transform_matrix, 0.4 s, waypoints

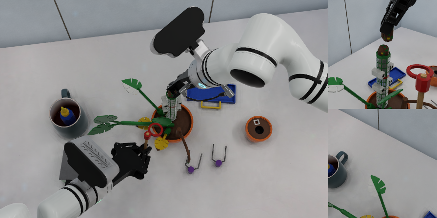R 451 -45 250, 33 25 -91, 60 -80 0, 18. L 340 35 165, 53 -63 -57, -76 -65 1, 5. Camera 102 23 1030, 35 -4 -94, -11 -99 0
right matrix: 0.728 0.603 0.326 0.451 0.549 -0.798 0.251 -0.045 0.411 -0.004 -0.912 0.250; gripper: 0.018
left matrix: 0.375 -0.763 0.526 0.340 -0.428 -0.646 -0.632 0.035 0.822 0.012 -0.569 0.165; gripper: 0.005

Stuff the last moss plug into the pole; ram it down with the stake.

right matrix: 0.707 0.621 0.338 0.448 0.560 -0.784 0.268 -0.036 0.432 0.000 -0.902 0.252; gripper: 0.000
left matrix: 0.377 -0.762 0.527 0.340 -0.428 -0.648 -0.630 0.035 0.822 0.012 -0.570 0.165; gripper: 0.000
